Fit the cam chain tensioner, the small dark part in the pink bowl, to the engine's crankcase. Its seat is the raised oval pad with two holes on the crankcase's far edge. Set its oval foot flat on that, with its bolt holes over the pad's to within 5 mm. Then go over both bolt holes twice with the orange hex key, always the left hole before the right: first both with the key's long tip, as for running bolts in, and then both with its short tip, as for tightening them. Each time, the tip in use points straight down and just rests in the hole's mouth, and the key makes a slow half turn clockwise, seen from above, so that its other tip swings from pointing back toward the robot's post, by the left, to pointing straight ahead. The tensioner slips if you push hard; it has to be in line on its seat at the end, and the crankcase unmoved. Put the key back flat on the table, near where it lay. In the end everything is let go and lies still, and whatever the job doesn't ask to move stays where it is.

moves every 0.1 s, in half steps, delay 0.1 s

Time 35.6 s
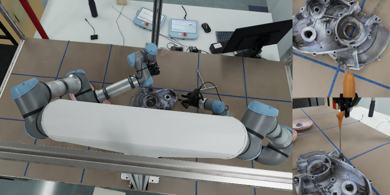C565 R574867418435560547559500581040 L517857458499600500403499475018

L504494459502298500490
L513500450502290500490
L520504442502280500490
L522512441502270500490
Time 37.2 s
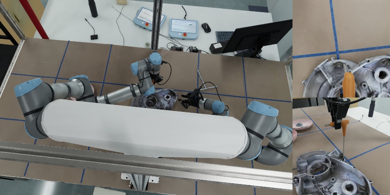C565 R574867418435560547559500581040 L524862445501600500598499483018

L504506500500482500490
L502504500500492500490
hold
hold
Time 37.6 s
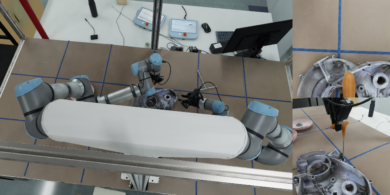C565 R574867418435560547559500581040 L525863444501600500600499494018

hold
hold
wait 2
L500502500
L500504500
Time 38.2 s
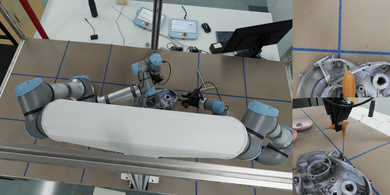C565 R574867418435560547559500581040 L525864444501600500600499495018

L500504498
L500504498
L500504498
L498506500
L498506500
L498506500
L496506500
L496506500
L496506500
L496506500
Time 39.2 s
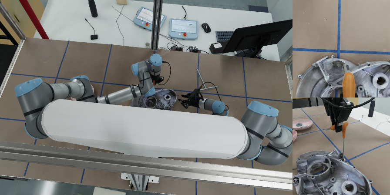C565 R574867418435560547559500581040 L525864444501600500600499494018

L498506500
hold
hold
hold
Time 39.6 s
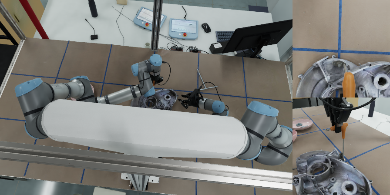C565 R574867418435560547559500581040 L525865444501600500600499494018

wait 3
L500500500500504500490
L500500500500508500490
L496500500500518500490
L494500501500528500490
L490500503500542500490
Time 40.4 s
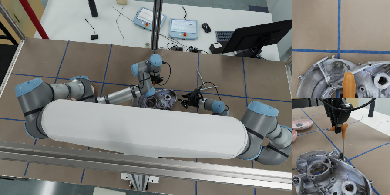C565 R574867418435560547559500581040 L525865444501600500600499492018

L486500503500554500490
L484498506500564500490
L481498508500572500490
L481496512500576500490
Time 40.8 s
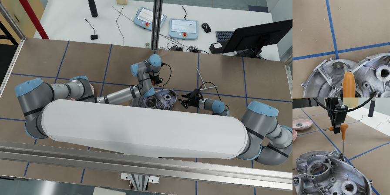C565 R574867418435560547559500581040 L524866444501600500597499474018

L479496514500578500490
L481496514500578500490
L482496516500578500490
L484496518500578500490
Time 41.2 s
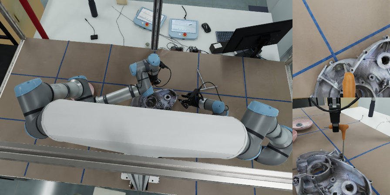C565 R574867418435560547559500581040 L522866445501600499581499442018

L484496518500580500490
L486496520500580500490
L486498520500580500490
L486498522500580500490
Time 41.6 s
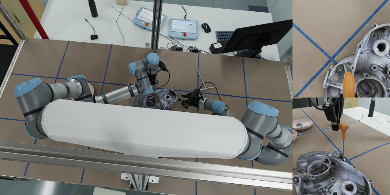C565 R574867418435560547559500581040 L521866447501600499557499418018

L488498523500578500490
L490498523500578500490
L492498523500578500490
L494496525500580500490
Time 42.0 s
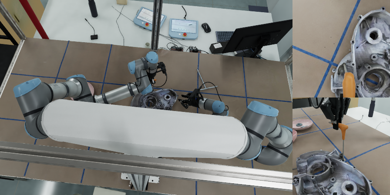C565 R574867418435560547559500581040 L519866449500600499527499404018

L498494524500580500490
L500494524500580500490
L502494524500580498490
L504494524500580498490
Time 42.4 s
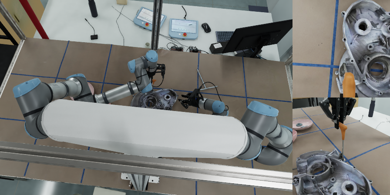C565 R574867418435560547559500581040 L519866451499600499494499400018

L506494523500580498490
L508492523500580500490
L510492523500580500490
L512492521500580500490
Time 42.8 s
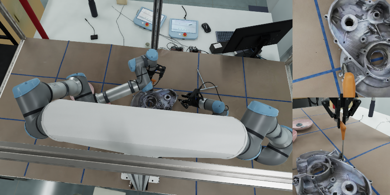C565 R574867418435560547559500581040 L519866453499600498462498408018

L512492521500580500490
L514494521500580498490
L514494521500580498490
L516494518500580498490
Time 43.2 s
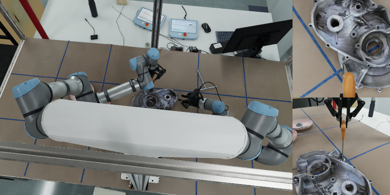C565 R574867418435560547559500581040 L521866455499600498433498426018

L518494516500578498490
L518492514502578498490
L520492514502578500490
L519492512502580500490
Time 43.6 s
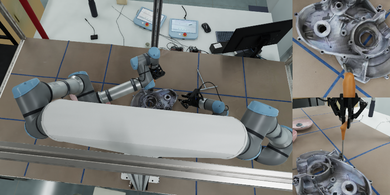C565 R574867418435560547559500581040 L522866457499600498413498451018

L519494512502580500490
L521494508500578500490
L521494506500578500490
L521496504500570500490
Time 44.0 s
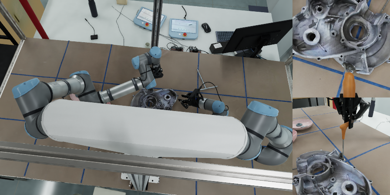C565 R574867418435560547559500581040 L524866458498600499402498482018

L518496502500562500490
L516496500500548498490
L512496499500536498490
L510496499500522498490
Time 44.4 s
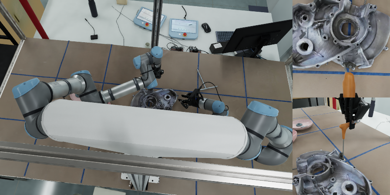C565 R574867418435560547559500581040 L526866458498600500400498509018

L508496499500512500490
L506496499500506500490
L506496499
L504496500
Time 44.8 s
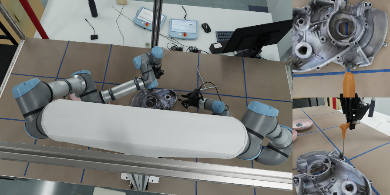C565 R574867418435560547559500581040 L526866458498600500401499516018

L504496500
hold
hold
hold
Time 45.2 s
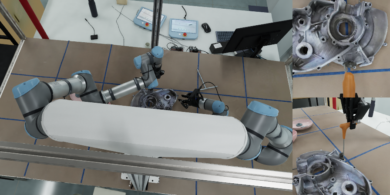C565 R574867418435560547559500581040 L527865458498600500401498516018

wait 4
L498498500
L498496500
L498492500
L498484500
L498476500
L498462500500498498490
L498452502
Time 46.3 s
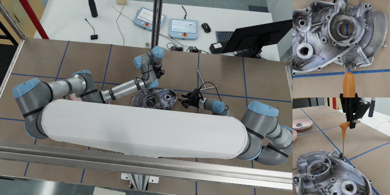C565 R574867418435560547559500581040 L527864458498600499401498516018

R494494505500496498500 L500444500501482490490
R487488509502492496500 L500442496502468482490
R470470523505482489500 L499454488501440466490
R453452535511472485500 L492470481497418454490
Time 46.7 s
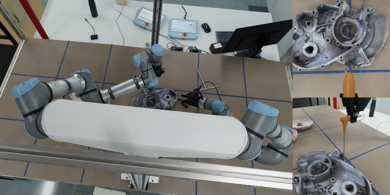C565 R573866419435560546558499582040 L528858457502600500401502510018

R436434547514462478500 L493486473490398443490
R423420556518454476500 L494496464483384433490
R416412561520448476500 L500510458473378428490
R410406565522446476500 L503518453464374423490
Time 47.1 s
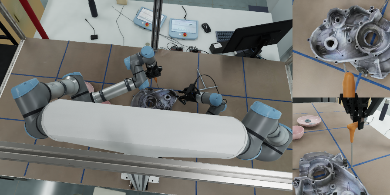C565 R566860424434563540545491589040 L528856454523597503407523472018

R408412566522446478500 L512532444452376420490
R406422566520448478500 L520542440441378418490
R412450559516456482500 L526546441438390420490
R415476551513466487500 L528546443436400424490
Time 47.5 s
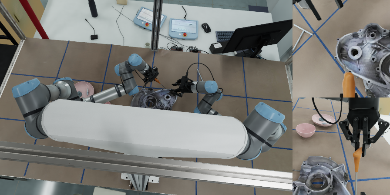C565 R555849431432567531523479595040 L529859450549587507441539429018

R426502542509478491500 L525542451443420435490
R435522533506486495500 L520534462453440449490
R448528523502492498500 L511524475468462467490
R457532514 L507516485480478480490
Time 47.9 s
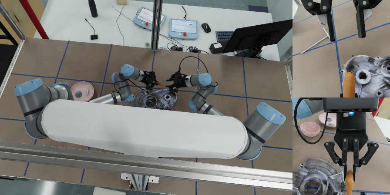C565 R546848437432568527512474596040 L533863444569572509480531407018

R471524509 L501510492489490491490
R480516504 L500506496494496497490
R488510501 L498504498
R494506501 L498504500
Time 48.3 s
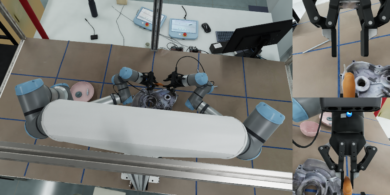C565 R542851438432569526510474596040 L534864443572569510488526404018

R496504500
hold
hold
hold
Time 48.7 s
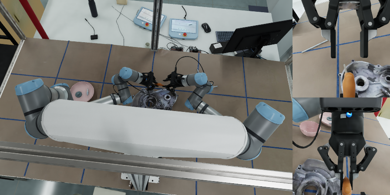C565 R542851439432569525510474596040 L534865442572569509488525404018

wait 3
R496504500
R490510503
R481522508
R471532513
R463540516
R458546518
